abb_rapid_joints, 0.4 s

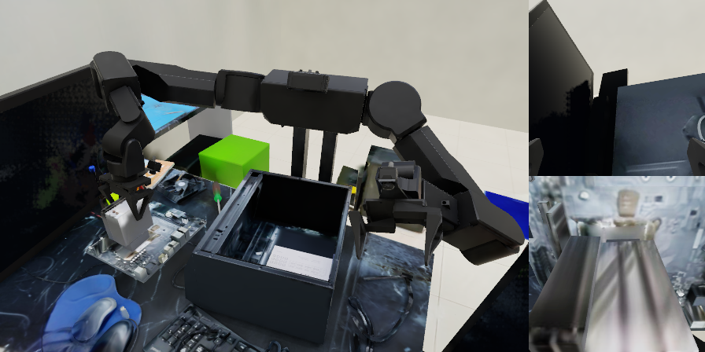R joints -113 73 119 -123 71 58 -59, 470 -367 216, 20 -2 -98, 19 98 2, 66. L joints 39 -43 -38 136 11 36 -81, 539 217 333, 96 -2 -28, -10 -95 -29, 99. Torso joints 40. Base. Camera 959 138 744, -79 -25 -56, -31 95 0
T_ROB_R: MoveAbsJ [-113.0,72.6,118.6,-122.7,70.9,57.5,-59.4], vmax, fine, tool0;
T_ROB_R: g_MoveTo 66.1;
T_ROB_L: MoveAbsJ [39.3,-43.1,-38.3,135.9,11.5,35.6,-80.7], vmax, fine, tool0;
T_ROB_L: g_MoveTo 99.4;
Set_torso [40.1];
Set_base [0.0,0.0,0.0];

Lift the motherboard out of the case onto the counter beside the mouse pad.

T_ROB_R: MoveAbsJ [-103.5,72.6,116.2,-122.1,70.3,56.6,-52.0], vmax, fine, tool0;
T_ROB_R: g_MoveTo 25.2;
T_ROB_L: g_MoveTo 99.2;
